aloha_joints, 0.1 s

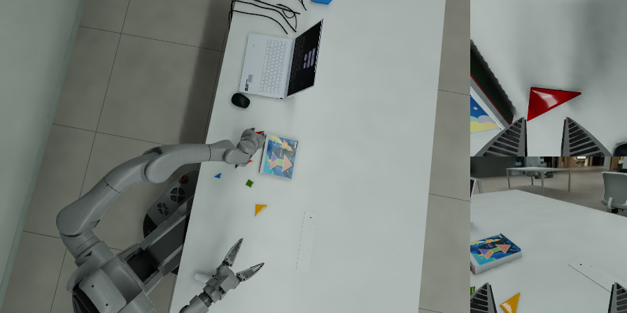R joints -143 3 8 -168 5 -25 6, 361 -251 190, 94 1 -35, 1 -100 -1, 119. L joints -23 5 134 -49 11 -12 -46, 740 128 41, 47 18 -86, -35 94 1, 39. Camera 456 -37 1477, 9 10 -99, 76 -65 0
[-0.405, 0.091, 2.330, -0.856, 0.185, -0.208, -0.811, 0.32, -2.496, 0.058, 0.139, -2.924, 0.093, -0.438, 0.097, 0.99]

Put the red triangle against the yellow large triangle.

[-0.367, 0.068, 2.335, -0.794, 0.193, -0.232, -0.793, 0.32, -2.496, 0.058, 0.139, -2.924, 0.093, -0.438, 0.097, 0.99]
